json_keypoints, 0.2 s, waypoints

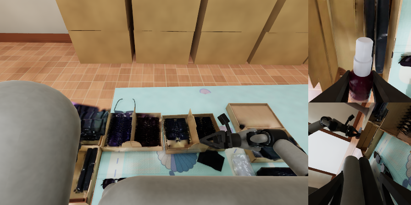R 385 -150 211, 3 100 -8, 42 -9 -90, 49. L 329 397 146, 3 7 -100, -1 -100 -7, 29. Base. Camera 64 60 771, 69 -1 -72, 0 -100 1
{"right": {"points": [381.3, -269.5, 221.2, 370.9, -146.9, 242.6, 400.1, -153.1, 180.1]}, "left": {"points": [326.1, 388.0, 265.3, 329.1, 372.3, 143.8, 329.6, 421.3, 147.4]}, "base": [0.0, 0.0, 0.000]}

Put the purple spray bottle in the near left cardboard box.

{"right": {"points": [380.8, -268.2, 220.3, 370.3, -145.6, 242.6, 399.8, -151.6, 179.3]}, "left": {"points": [322.0, 393.9, 259.5, 322.1, 387.0, 137.8, 322.5, 429.1, 142.8]}, "base": [0.0, 0.0, -0.001]}
